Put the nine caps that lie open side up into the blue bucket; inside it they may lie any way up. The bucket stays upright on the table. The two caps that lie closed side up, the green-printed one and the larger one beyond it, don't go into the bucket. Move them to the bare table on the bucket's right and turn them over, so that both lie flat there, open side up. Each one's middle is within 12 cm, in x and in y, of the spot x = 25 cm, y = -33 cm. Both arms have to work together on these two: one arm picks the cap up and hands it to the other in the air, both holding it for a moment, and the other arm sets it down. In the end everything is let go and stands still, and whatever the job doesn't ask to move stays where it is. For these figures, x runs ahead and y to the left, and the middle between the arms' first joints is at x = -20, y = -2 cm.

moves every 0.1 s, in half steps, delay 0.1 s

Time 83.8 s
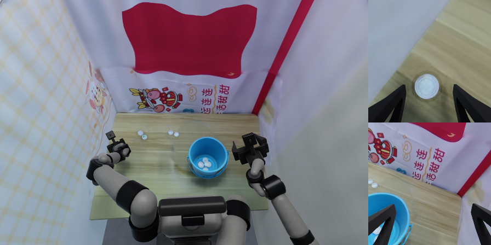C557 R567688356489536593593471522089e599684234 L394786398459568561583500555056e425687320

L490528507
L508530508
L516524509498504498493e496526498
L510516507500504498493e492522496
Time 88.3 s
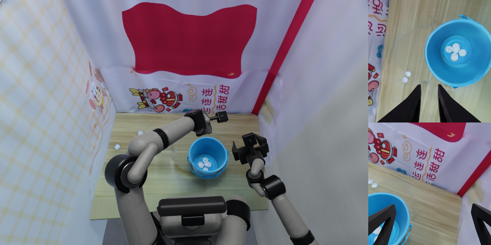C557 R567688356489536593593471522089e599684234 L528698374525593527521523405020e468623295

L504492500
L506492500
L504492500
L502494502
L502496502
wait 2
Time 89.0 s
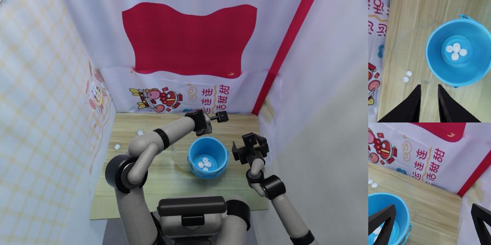C557 R567688356489536593593471522089e599684234 L528698374525593528520523405020e468623295

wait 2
L484510503502496498536
L468522506502492498537
L449536509502484496522
L439538513502476492505
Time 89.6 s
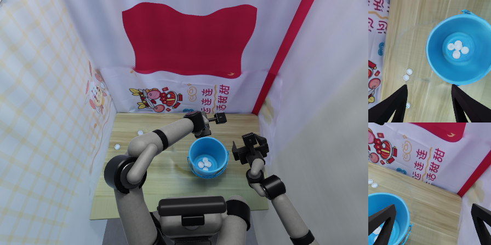C557 R567688356489536593593471522089e599684234 L523701375523592531524525406056e467623295

L450532507500480492500
L452530507500480492500
L447534511502478492500
L443538509500478494500
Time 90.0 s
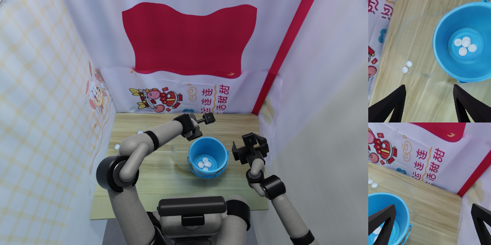C557 R567688356489536593593471522089e599684234 L512708377522591535538525411056e461624296

L445536509500478494500
L445536511502478492500
L446538507500478492500
L444538507500478492500
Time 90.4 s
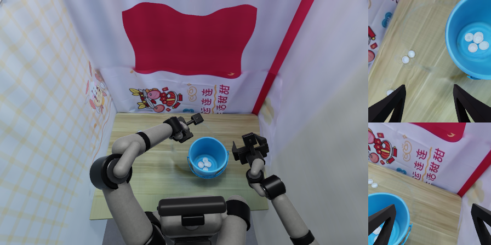C557 R567688356489536593593471522089e599684234 L500716379520590540552524418056e456627297

L443536509502476492500
L444536507502478494500
L446538507500478494500
L443540509502476492500
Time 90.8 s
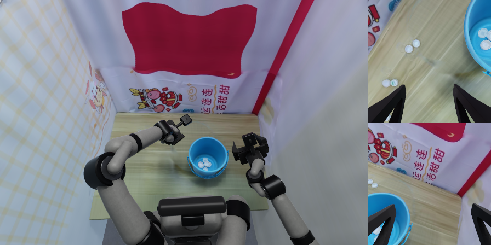C557 R567688356489536593593471522089e599684234 L491722381518588543563524426056e451629299

L443538509500478494500e461524514
L442538507500478494500e459526512
L439540509502476494500
L445534509502478494500
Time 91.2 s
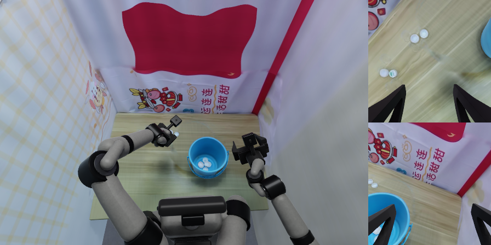C557 R567688356489536593593471522089e599684234 L480729383514587547573523436056e445633301

L440540505500476494500
L437538511502474492500
L439538509502476494500
L440538507502476494500
